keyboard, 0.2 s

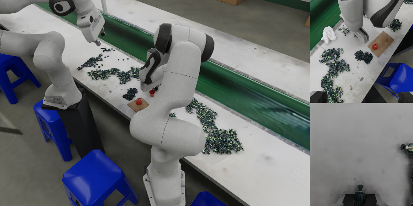R -2 930 1006, 1 100 -1, 80 -1 60, 12. L -277 564 988, 26 96 -1, -9 1 -100, 78. Camera 941, 0 73 69, 100 1 0

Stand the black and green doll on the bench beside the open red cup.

R> a1 r2 x4
